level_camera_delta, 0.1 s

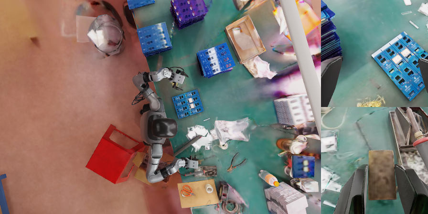R 168 1947 -356, 77 63 -8, -10 0 -100, 28. L 77 1781 164, 74 59 -32, -39 -1 -92, 82. Camera 2019, -4 100 1, 100 4 0

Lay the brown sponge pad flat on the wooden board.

R504493498500501499472 L500500500
